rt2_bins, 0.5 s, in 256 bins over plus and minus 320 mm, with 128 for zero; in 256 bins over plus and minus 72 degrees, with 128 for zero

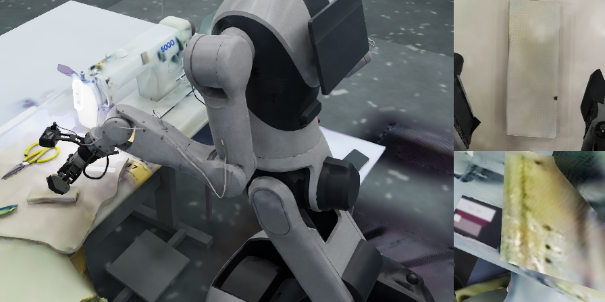R 356 -454 440, 75 30 -59, 39 -92 4, 121. L 410 407 349, 58 48 -66, 51 -84 -16, 79. Camera -577 1152 1353, 41 -67 -62, -85 -52 0

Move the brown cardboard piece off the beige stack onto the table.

0 128 128 128 128 128 128 0 131 131 121 128 128 128 88
